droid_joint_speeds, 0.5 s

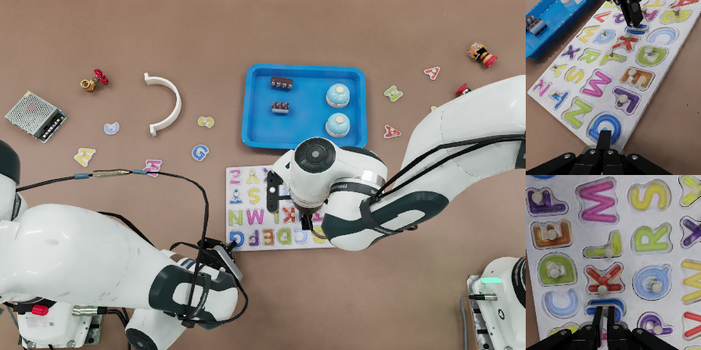R joints 58 22 10 -135 -9 155 -14, 175 -50 29, 0 0 -100, 100 0 0, 8. L joints -105 18 10 -154 107 139 -139, 90 133 22, 62 -36 -70, -74 -57 -36, 0. Camera -110 23 1043, 35 3 -93, 1 -100 -3

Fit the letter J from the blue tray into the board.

[0.00, 0.02, 0.00, 0.02, 0.00, 0.01, 0.00, 1.00, 0.00, 0.00, 0.00, 0.00, 0.00, 0.00, 0.00, 1.00]
